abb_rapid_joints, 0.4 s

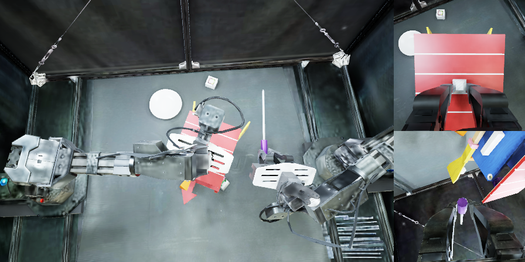R joints 31 -15 20 -42 96 -50, 7 -182 277, 66 20 -73, 3 96 29, 17. L joints -7 22 -34 26 92 -70, 29 -26 272, 40 -20 -89, -42 -91 1, 20. Camera -160 -4 981, 32 -1 -95, -7 -100 -1
T_ROB_R: MoveAbsJ [30.8,-15.0,20.1,-42.4,95.8,-49.6], vmax, fine, tool0;
T_ROB_R: g_MoveTo 16.5;
T_ROB_L: MoveAbsJ [-6.7,22.3,-34.2,25.6,91.9,-70.1], vmax, fine, tool0;
T_ROB_L: g_MoveTo 19.7;

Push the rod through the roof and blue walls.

T_ROB_R: g_MoveTo 0.0;
T_ROB_L: MoveAbsJ [-6.8,21.7,-31.6,26.0,90.2,-70.9], vmax, fine, tool0;
T_ROB_L: g_MoveTo 0.2;
